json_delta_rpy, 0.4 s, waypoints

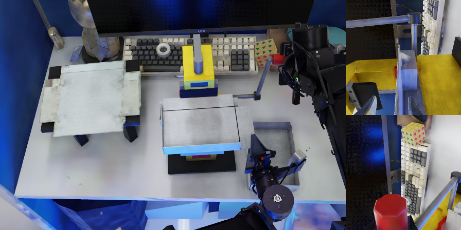R 560 -219 319, 76 1 -64, -64 0 -76, 24. L 436 -147 156, 99 15 1, 1 2 -100, 30. Camera 3 3 1011, 52 5 -85, -2 -100 -7

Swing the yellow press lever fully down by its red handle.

{"right": {"position": {"x": -66.8, "y": -2.2, "z": -28.2}, "rotation": {"roll": -0.4, "pitch": 16.5, "yaw": -0.1}, "grip": 0.00}, "left": {"position": {"x": -49.1, "y": 9.6, "z": -6.2}, "rotation": {"roll": -0.4, "pitch": 0.4, "yaw": -14.4}, "grip": 0.40}}
